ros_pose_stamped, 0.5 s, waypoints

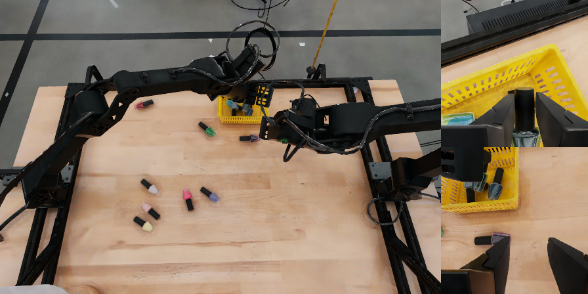R 146 -164 117, 59 19 -78, -1 -97 -24, 28. L 288 -86 68, 41 -44 -80, -45 -86 25, 14. Camera -197 13 742, 42 -1 -91, -2 -100 0
right_pose: {position: {x: 0.1459, y: -0.1640, z: 0.1169}, orientation: {x: -0.944, y: 0.040, z: -0.309, w: 0.113}}
right_gripper: {position: 0.0281}
left_pose: {position: {x: 0.2879, y: -0.0861, z: 0.0678}, orientation: {x: 0.929, y: -0.191, z: 0.256, w: 0.186}}
left_gripper: {position: 0.0141}

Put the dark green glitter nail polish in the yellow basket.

right_pose: {position: {x: 0.1459, y: -0.1640, z: 0.1168}, orientation: {x: -0.944, y: 0.040, z: -0.309, w: 0.113}}
right_gripper: {position: 0.0285}
left_pose: {position: {x: 0.2880, y: -0.0864, z: 0.0575}, orientation: {x: 0.930, y: -0.189, z: 0.256, w: 0.186}}
left_gripper: {position: 0.0289}
